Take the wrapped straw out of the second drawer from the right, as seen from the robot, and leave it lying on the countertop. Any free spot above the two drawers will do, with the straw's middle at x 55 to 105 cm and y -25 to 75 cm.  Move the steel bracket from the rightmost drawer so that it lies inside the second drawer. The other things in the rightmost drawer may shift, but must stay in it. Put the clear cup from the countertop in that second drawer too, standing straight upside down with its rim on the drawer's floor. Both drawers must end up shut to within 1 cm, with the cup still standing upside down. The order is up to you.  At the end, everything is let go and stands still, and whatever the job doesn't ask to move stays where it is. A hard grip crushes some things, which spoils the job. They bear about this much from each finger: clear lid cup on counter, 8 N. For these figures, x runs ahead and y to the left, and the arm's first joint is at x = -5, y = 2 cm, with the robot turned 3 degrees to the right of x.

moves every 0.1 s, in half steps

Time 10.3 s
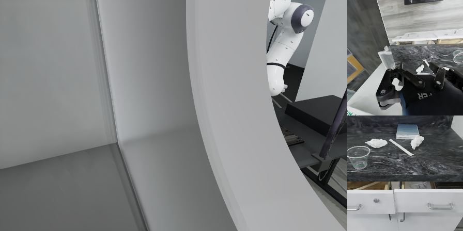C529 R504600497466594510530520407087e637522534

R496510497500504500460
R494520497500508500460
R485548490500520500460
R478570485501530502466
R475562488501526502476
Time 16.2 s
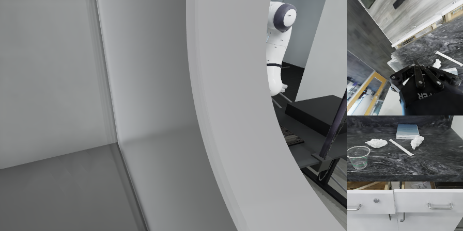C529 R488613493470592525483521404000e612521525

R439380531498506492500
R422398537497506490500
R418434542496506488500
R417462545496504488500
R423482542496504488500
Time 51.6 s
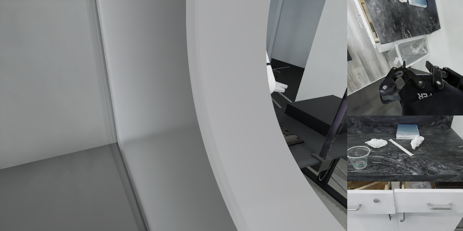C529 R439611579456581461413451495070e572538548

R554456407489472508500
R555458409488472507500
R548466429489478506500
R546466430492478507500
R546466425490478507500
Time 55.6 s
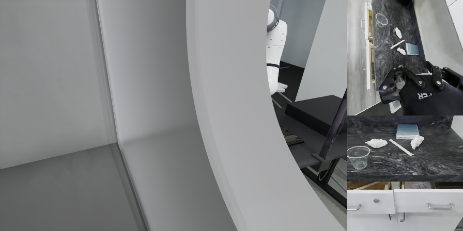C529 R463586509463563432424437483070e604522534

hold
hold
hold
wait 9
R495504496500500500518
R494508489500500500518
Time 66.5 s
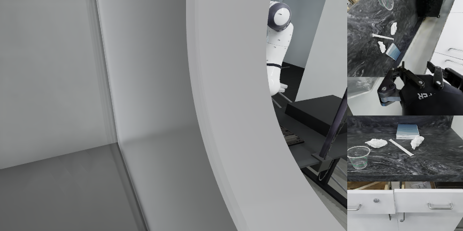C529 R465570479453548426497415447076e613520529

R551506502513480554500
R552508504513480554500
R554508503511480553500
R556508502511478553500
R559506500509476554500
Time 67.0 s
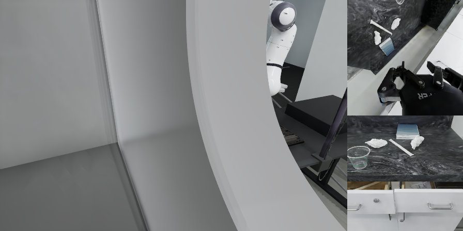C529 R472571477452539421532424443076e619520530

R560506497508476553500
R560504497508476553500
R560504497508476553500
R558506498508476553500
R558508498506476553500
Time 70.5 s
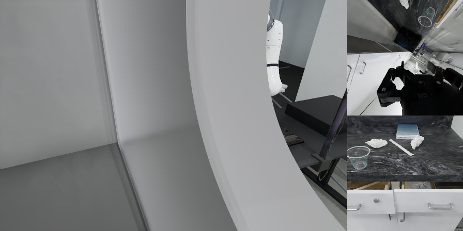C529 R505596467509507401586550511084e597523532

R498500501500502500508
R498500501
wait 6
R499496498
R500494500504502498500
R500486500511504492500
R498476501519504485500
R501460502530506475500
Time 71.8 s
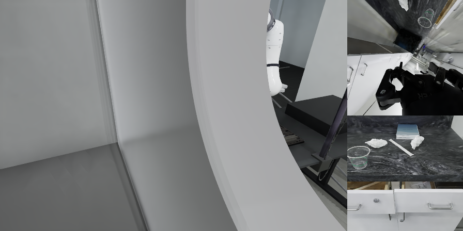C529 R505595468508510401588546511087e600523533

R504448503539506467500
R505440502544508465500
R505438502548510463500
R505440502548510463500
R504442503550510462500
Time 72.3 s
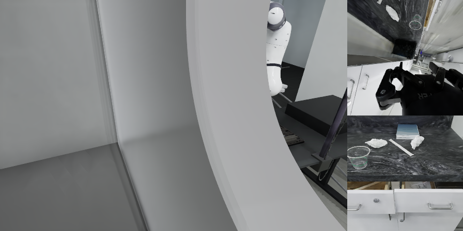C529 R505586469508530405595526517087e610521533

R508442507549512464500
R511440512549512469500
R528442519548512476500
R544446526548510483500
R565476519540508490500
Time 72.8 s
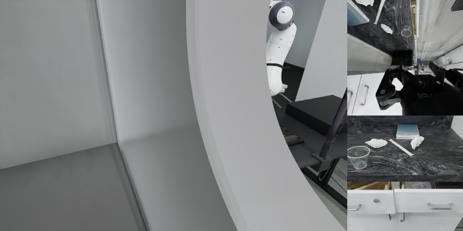C529 R510574472511556418598505517087e620520533

R581504511533506494500
R568518504522506495500
R565544494516506496500
R561564487512508498500
R565580481512508498500
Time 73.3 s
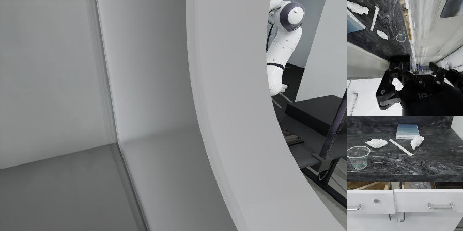C529 R521578471512564424599502517087e631520534

R555568484511508499500
R558568485509506500500
R558568485510506501500
R563574482510506501500
R553560485508506502500
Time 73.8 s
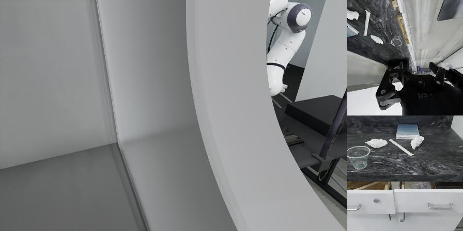C529 R530590468512568427599499516087e638522534

R556562481506506503500
R558564480506506503500
R562570476506506503500
R551558481505506504500
R551560481505506504500
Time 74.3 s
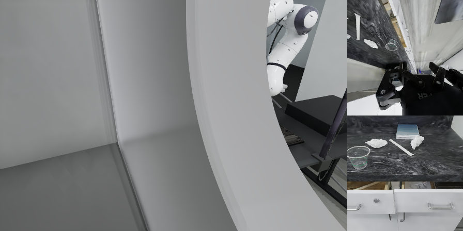C529 R539602464512571430599499515087e645524535

R554562482505506504500
R559570479505506504500
R550558482505506504500
R550560484505506504500
R552562483505506504500
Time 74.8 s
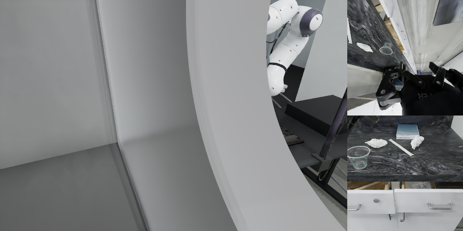C529 R549613460511573432599499515087e650525536

R558570480505506504500
R549558485505506504500
R549560485505506504500
R549562485505506504500
R554570482506506506500
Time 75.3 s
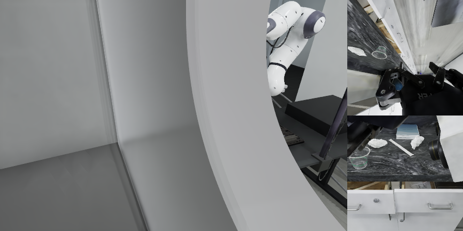C529 R558625455510574434599499513087e653527537

R545558487505504504500
R548558488505504504500
R547560486505504504500e521510500
R552568483507504505500e515506499
R542558489507504505500
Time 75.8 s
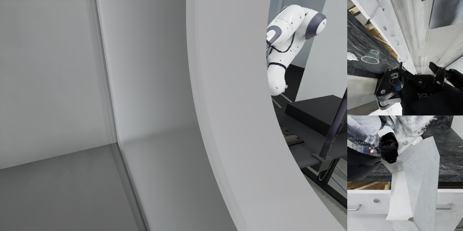C529 R568636451509576436599499513087e654527538

R542562489507504505500
R545566487506504503500
R550576484506504503500
R541566487508504502500
R541568487508502502500
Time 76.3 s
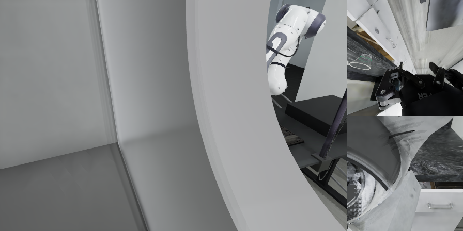C529 R576646448507578437599500512087e653527538

R543570483507502501500
R550578480507502501500
R542568484509502500500
R543570483509502500500
R541570475507502501500
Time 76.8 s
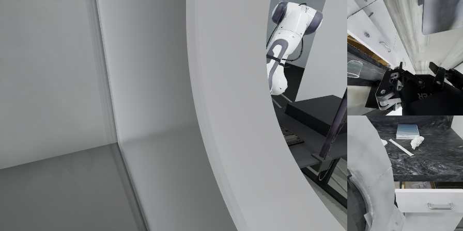C529 R585658446507579440599500511087e645524533

R549574469507502501500
R539564472509502500500
R541568475509502500500
R542572477509504500500
R546580480508506498500
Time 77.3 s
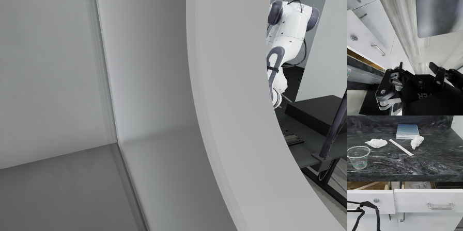C529 R595670443504581442599502511087e632521521

R543586488510506497500
R534574491510504493500
R521562493509504495500
R514546492507504492500
R509540495505504502500
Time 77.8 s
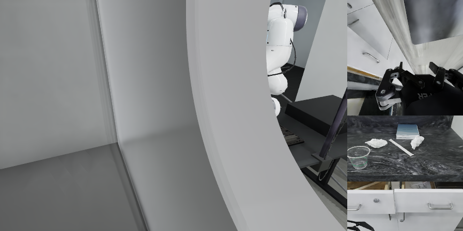C529 R600681443506583445600498508087e615523510

R512534496505504504500e513514452
R514534497504502507500e542514448
R513534495502502508500e558516443
R509536495499502507500e558518443
R506538494498502505500e557520442
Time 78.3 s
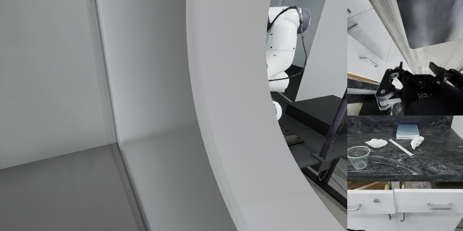C529 R603686444506585447600498508087e616525504

R502538495498504505500e555522443
R498534496498504505500e552520449
R496530497
R494526497
R491522496
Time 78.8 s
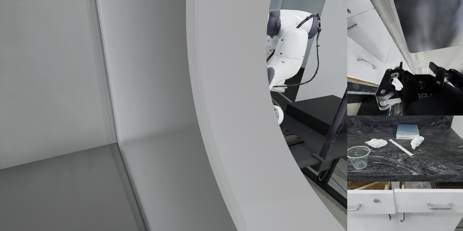C529 R604691445504585448600501509087e623527497

R489514492e525514475
R493508490e523510483
R497504490
R501502490
R497502490
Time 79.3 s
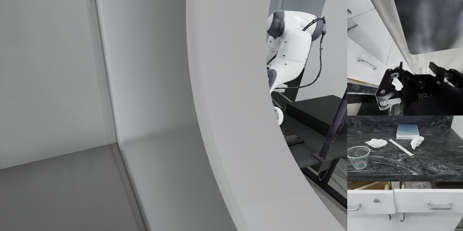C529 R603692445503585448600502508087e626529495

R497502490498504496500
R495502491
R497502495
hold
hold
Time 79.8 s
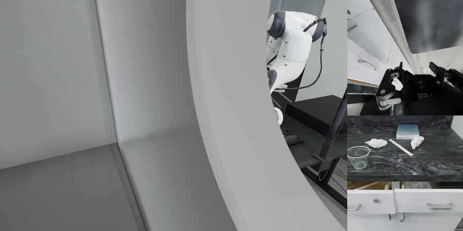C529 R603692444503585447600501506087e626529494

hold
hold
R500498500
R495498498
R485498494
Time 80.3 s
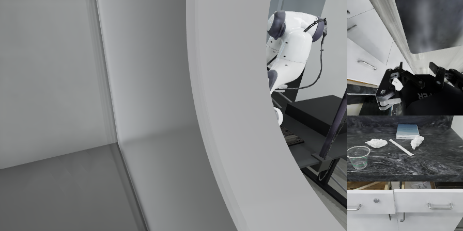C529 R603692443503585447600500507087e626529494

R475498491e518506490
R455500484496506502500e519512481
R441504480494508501500
R428508476492512502500
R415512473489514501500
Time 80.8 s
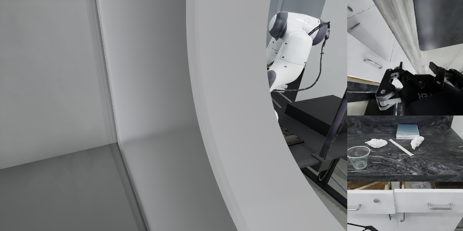C529 R594692440501582443600500503087e628531491

R425512479489514501500e522532452
R418512479489516501500e523538446
R415514478488516502500
R425514479489514501500
R420516478486518503500
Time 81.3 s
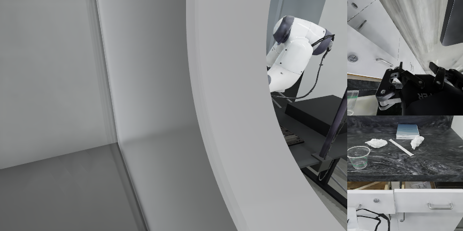C529 R580693435496577436600500493087e630537482

R411516478484522504500e512558434
R410516481484522504500e512558439
R405518481483524507500
R400520479481526508500
R405520481481526508500
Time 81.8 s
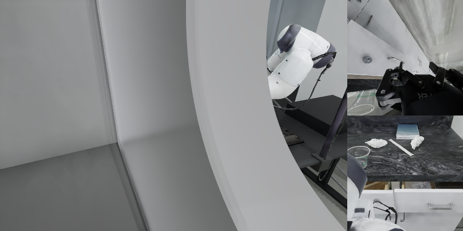C529 R564694430486569429598500480087e631546473

R404522482481526508500
R404524479482524505500
R424522482487520505500
R429520482490516503500
R433516482492512502500
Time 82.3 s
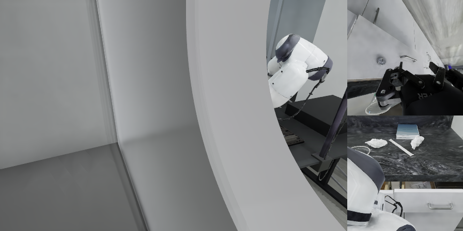C529 R549696426476562425595500470087e627554465

R438514479495510503500
R442512481496508502500
R449512482
R455512484
R450512484
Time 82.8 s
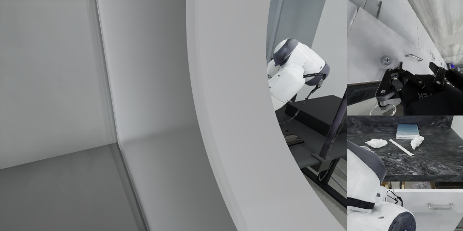C529 R543696423475561425595500468087e624558462

R439508481e450512491
R428506476e442512493
R414502472498506505500
R500500500500500500500
hold
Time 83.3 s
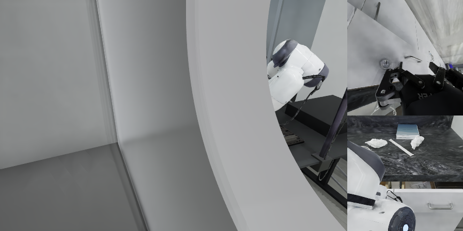C529 R543698423477562425595498469087e624559462

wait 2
R500498504
R498498505
R498498505
R504496507
R507494510
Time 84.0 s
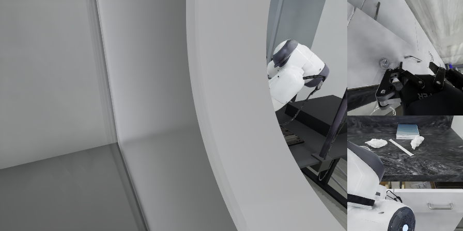C529 R543698423477562425595498470087e624558462

R520486512
R533476514e502458529
R544454517e503432548
R549434519
R544404522
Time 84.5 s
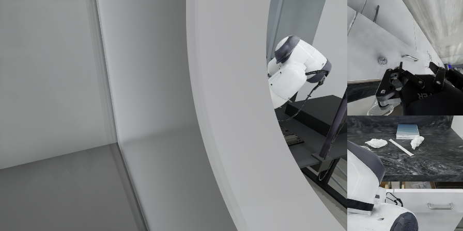C529 R547694426477562425595498470087e626553466

R541384525
R539362526
R538350527
R537344526
R538342525496500493500e314364842
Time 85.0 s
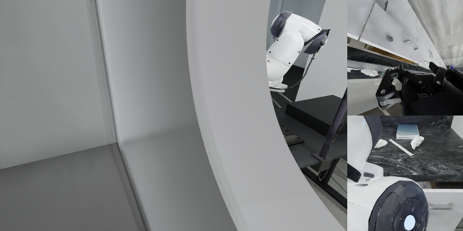C529 R548672431472564429595505468087e625532489

R545342516492498489500e331400842
R548360488481494485500e363436784
R531358465473494492500e411458730
R507328471475494500500
R498326496487496505500
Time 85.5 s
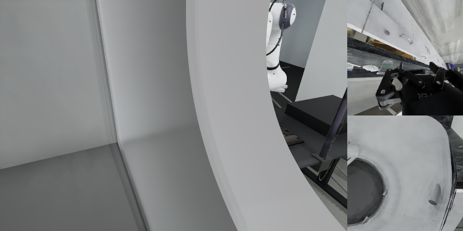C529 R553657432476564427594497467087e607522523

R500326509493496504500
R500364509494496506500e517508648
R498404508494496506500e518508597
R498448508
R501478511
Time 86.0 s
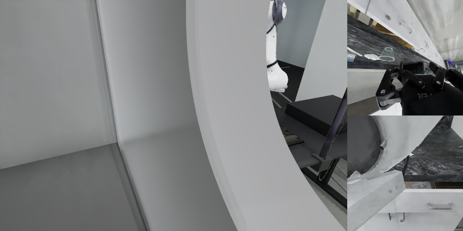C529 R553639432476561424595497469087e608522544

R503490510
R502490508
R498488505
R497490504
R497492504
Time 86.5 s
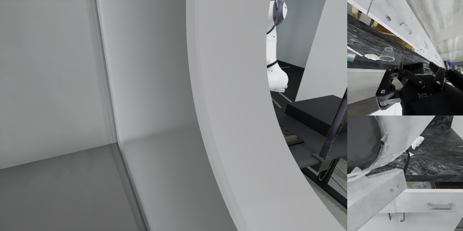C529 R554638433477562425595498469087e609522545

R498494501
hold
hold
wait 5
R500502500e500500496
R494502501e500500496
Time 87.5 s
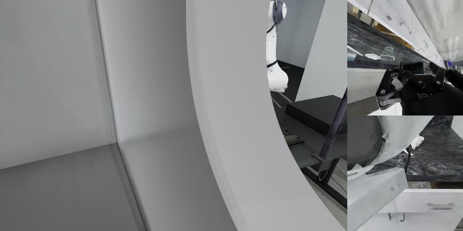C529 R553637433477561425595498469087e609522546

R488500504502502499500e503498496
R479498507e504498495
R470498512501506497500e508498493
R460496515501508497500e511498494
R455494518500508496500e511496492
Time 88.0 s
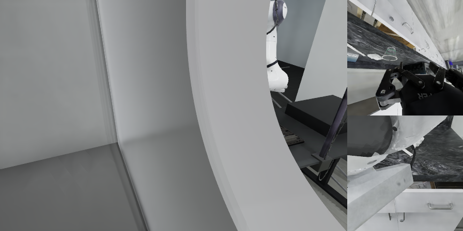C529 R550636435476562425594497467087e610522547

R451494520500508496500e515496490
R448494521502510495500e516496487
R446496522501510493500e516496484
R445498525502510492500e515494481
R444498526501512490500e515494478
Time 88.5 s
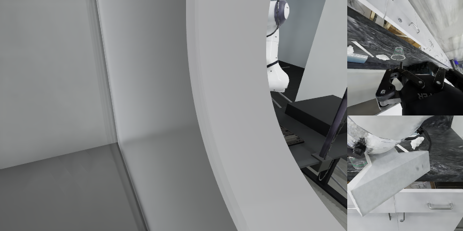C529 R539633441473563428592495461087e613522547

R445500528503512489500e516494475
R445502528504512486500e515494474
R447504529504512486500e514494472
R450506529505512484500e513494470
R452510533507514483500e512494468
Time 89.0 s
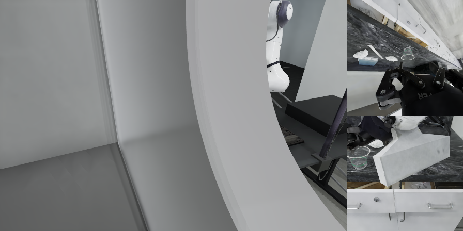C529 R527631448470567433588492453087e616521545

R456512535507514480500e511494469
R459516538509516479500e508496468
R463520541511516478500e506496469
R467522543513518477500e505496468
R470526546514520476500e503496469
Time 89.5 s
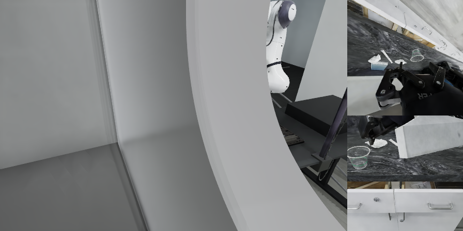C529 R517630457468574441581489442087e619521542

R474530548514522476500e501496468
R478534551516522475500e499496469
R480538552517522477500e497498470
R484540554517524477500e495498471
R487540555517524477500e494498472
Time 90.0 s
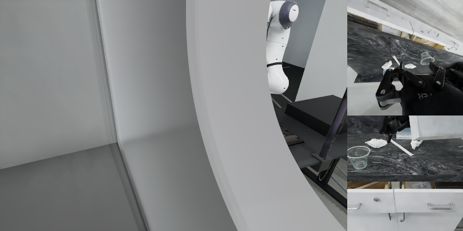C529 R511631467466582454570490429087e621520539

R490542558517526477500e493498474
R491544559518526479500e491498475
R493544558518526479500e489498476
R497544558517526482500e489498476
R499544557517524482500e489498479
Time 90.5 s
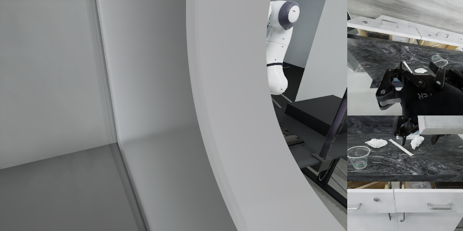C529 R507634477465588469557494418087e621520536

R502544554516524482500e487500480
R504542553514522483500e486500483
R504540550514522483500e487500484
R507538546512520484500e487500484
R509536541511518487500e488500486
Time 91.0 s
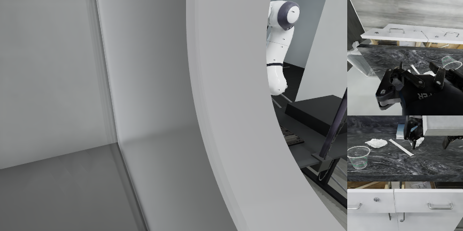C529 R505637485464591480546498411087e621520534

R508534536511514487500e486500487
R510534531508512486500e485500490
R511532524507508487500e486500492
R512530518505506488500e486500492
R512528514505504488500
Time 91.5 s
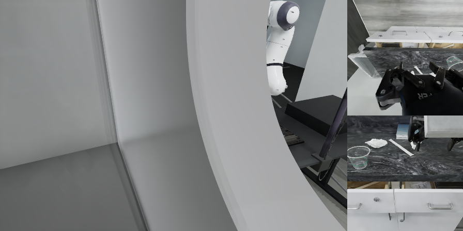C529 R504638488464592484541500409087e621520533

R514526513505504488500
R513526511505504488500
R512526514503504489500
R507522510502502492500
R504514507502502495500
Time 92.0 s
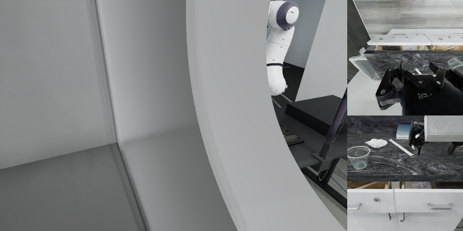C529 R506641489467593486540500408087e620520533

R501506502
hold
R496496497
R496496497
R496496497
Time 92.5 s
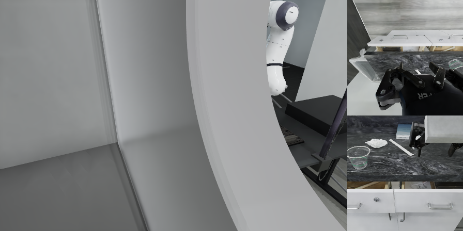C529 R506641490468594486539500408087e619520532

hold
hold
hold
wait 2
R498514501499500498460
R495526503499500498460
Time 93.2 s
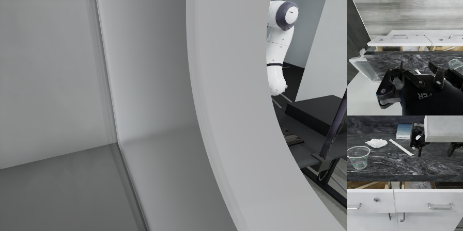C529 R506642489469594487539500408079e618520532

R488552504500500500460
R480574504498498501466
R475574504497498504476
R472584506499498503486
R467588506
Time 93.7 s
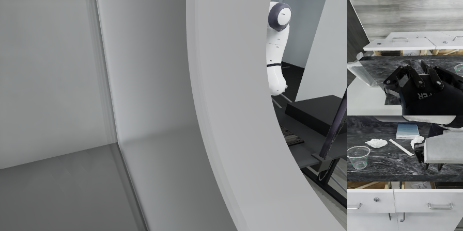C529 R505652490471595487538499408039e610521528

R464592506501496506500
R466572505501496506500
R464574506502496508500
R461578503502496508500
R461574503502496508500
